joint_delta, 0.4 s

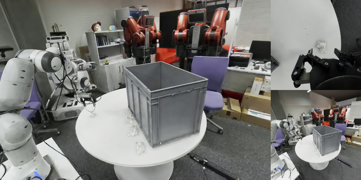R joints 14 30 19 -112 -13 140 5, 518 327 113, -2 0 -100, -59 81 1, 87. Camera 57 -757 742, 64 65 -41, 68 -73 -7

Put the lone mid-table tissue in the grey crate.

R522550483540475518521501
